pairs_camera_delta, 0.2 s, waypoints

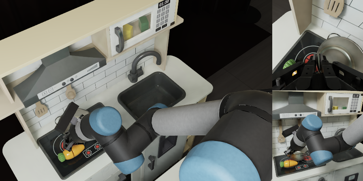R -228 152 985, -54 26 80, 36 -79 50, 7. Camera 914, 0 -64 -77

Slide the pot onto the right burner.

position x=+22 y=-4 z=+1 rotation rx=+0.1 ry=-0.1 rz=+0.1 grip=-7
